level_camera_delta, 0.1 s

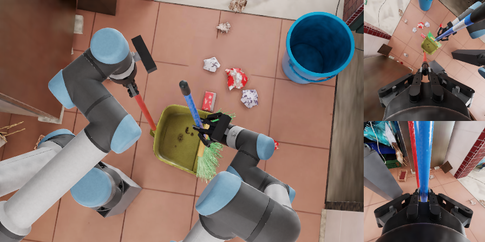R 61 1601 261, -71 60 36, 45 0 89, 20. L -145 1202 314, 3 100 -2, 45 -3 -89, 14. Camera 987, 0 99 17, 100 0 0

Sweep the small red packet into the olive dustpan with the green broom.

R503502516500499498480 L495499517500499500486
